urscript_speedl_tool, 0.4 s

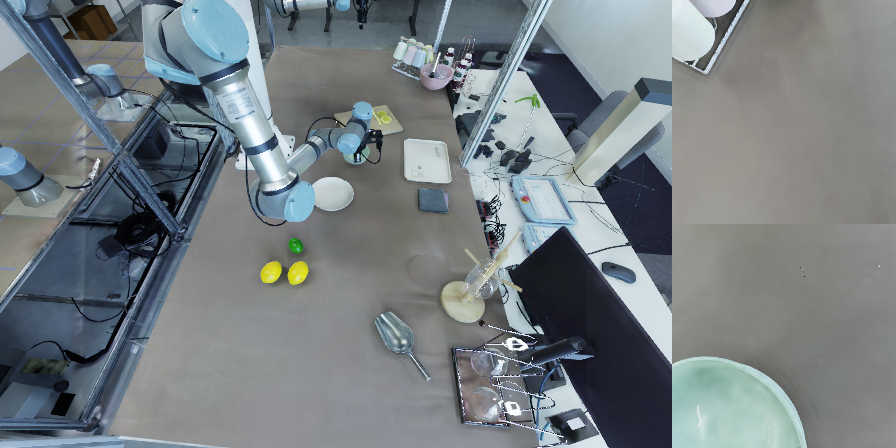R 101 926 1031, -1 98 22, 1 22 -98, 3. L 166 706 1942, 11 99 -3, -29 0 -96, 88. Camera 997, 1 81 58, 100 -1 0

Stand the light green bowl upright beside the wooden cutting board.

speedl(in_tool([0.000, 0.001, 0.009, 0.00, 0.00, 0.00]), a=5) # right
rq_move(255) # right
speedl(in_tool([0.000, 0.000, 0.000, 0.00, 0.00, 0.00]), a=5) # left
rq_move(0) # left
